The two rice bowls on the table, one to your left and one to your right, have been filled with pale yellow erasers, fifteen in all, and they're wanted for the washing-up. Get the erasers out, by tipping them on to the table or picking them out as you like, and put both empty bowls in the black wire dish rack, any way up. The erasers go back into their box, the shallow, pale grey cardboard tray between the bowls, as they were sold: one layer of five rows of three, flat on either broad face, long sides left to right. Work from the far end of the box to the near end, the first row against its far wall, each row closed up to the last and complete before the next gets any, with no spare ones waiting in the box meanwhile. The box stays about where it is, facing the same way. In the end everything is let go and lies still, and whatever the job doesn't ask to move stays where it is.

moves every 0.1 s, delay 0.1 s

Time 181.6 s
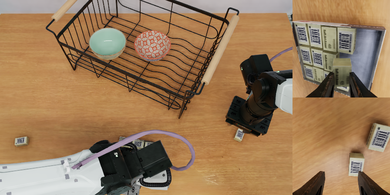C561 R569673324497600508589506456041 L496673294507594534488535407019

R502501500
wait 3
R504500498 L500503499
R509500495501501500500 L499506499500500501500
R509505494499501500500 L498509499499500503500
R507510492497500500500 L496513499498500504500
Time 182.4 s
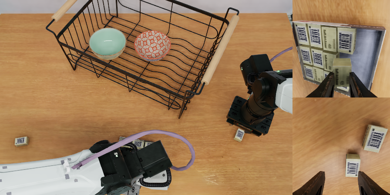C561 R570673324499600507589504455041 L496673294507594534488535407019

R505514491495499500500 L496515499498500505500
R504519489493499499500 L496517498498500505500
R504521489492499499500 L496515498498500505500
R504518489493499500500 L497511499499500503500
R503512492496499500500 L499509500
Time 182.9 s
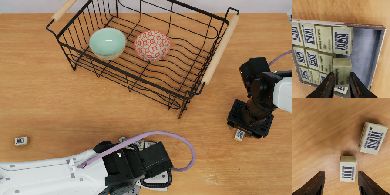C561 R571677322500600501589501454041 L496675294505594533487534407019

R503508493 L500509501
R503506494 L501509502
R503505494 L502509503
R503505495 L502508502
R503505495 L502508501
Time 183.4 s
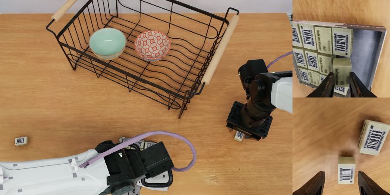C561 R571678321500600499589500455041 L496675294504594533487533407019

R502504497 L501507501
L501507501
L500507501
L500507500
L500504500
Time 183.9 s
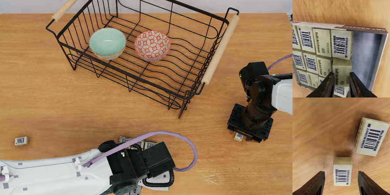C561 R572679320500600499589499455041 L496676294503594533487533406019

hold
hold
hold
hold
hold
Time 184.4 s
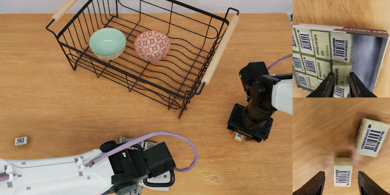C561 R572679320500600499589499455041 L497677294503594533487533407019

R500499499500500500471 L499501500500500501514
R500500499500500500471 L499501500500500501508
R500499499500500500482 L499501500500500501505
R500499500500500500494
R500499500500500500494
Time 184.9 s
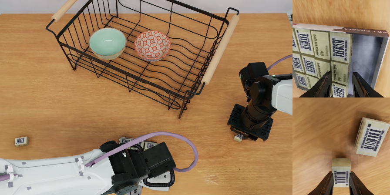C561 R572679320500600499589499455019 L496677294503594533486533407027

R500499500500500500494
R500499500500500500504
R500488500 L497487501
R499478500 L495475501
R488464485500494500500 L471468508497497500500
R476452473501488500500 L447463515496494499500
R461460455502479500500 L422471520493491499500
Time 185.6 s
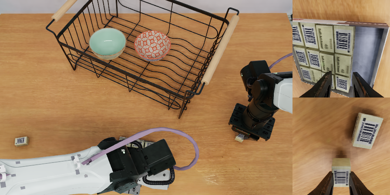C561 R572675318500600498590499456019 L494672296502595533487533406027

R449475442501471500500 L408487516490492500500
R442493437498462499500 L405502510487494502500
R440502439496456497500 L409508508486496502500
R436502456498449498500 L414506508486498500500
R434502467500444498500 L418505508487499498500
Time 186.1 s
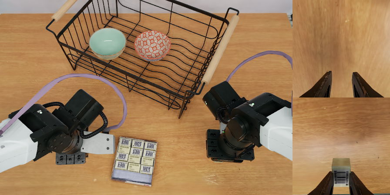C561 R549666299498600502600502502019 L458666308496596526507526404027

R434501480502441498500 L419504508487500497514
R430500491503438500500 L422505507488501496514
R427497499504436502500 L430508508489502496509
R426497501505434503500 L438509513491503495500
R428501500505435503500 L463514510494505495500
